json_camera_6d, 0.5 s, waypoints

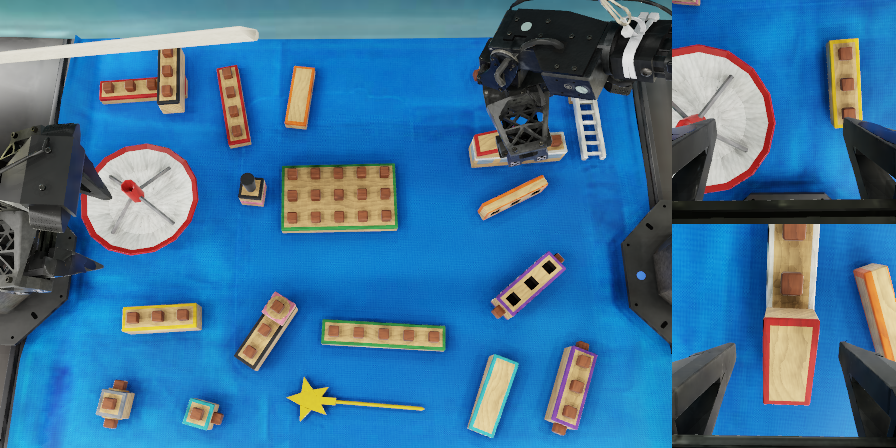R 234 -124 778, 28 27 92, 11 94 -31, 56. L -246 5 618, 47 25 85, -1 96 -28, 70. Camera 791, -2 -30 -95
{"right": {"position": [0.234, -0.124, 0.778], "rotation": [0.954, -0.186, -0.234, 0.107, 0.944, -0.312], "gripper": 0.056}, "left": {"position": [-0.246, 0.005, 0.618], "rotation": [0.884, -0.118, -0.452, -0.015, 0.960, -0.280], "gripper": 0.070}}

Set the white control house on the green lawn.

{"right": {"position": [0.238, -0.125, 0.788], "rotation": [0.956, -0.165, -0.242, 0.087, 0.949, -0.303], "gripper": 0.056}, "left": {"position": [-0.246, 0.005, 0.618], "rotation": [0.884, -0.118, -0.452, -0.015, 0.960, -0.280], "gripper": 0.070}}
